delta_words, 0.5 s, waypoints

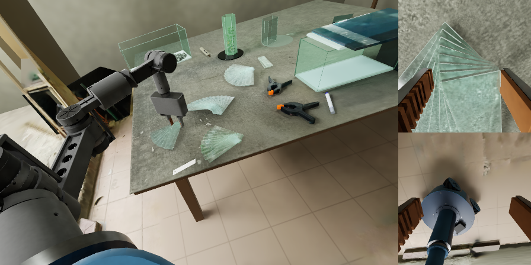R 457 276 -271, 0 100 0, 12 0 -99, 68. L -207 518 635, 0 100 0, 92 0 -40, 48. Base. Head 42 48. Camera 545, -14 68 72, 98 20 0

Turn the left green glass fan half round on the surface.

R right 0 tipaway 0 L left 34 away 7 ccw 33 close 45 B500500500 E499501
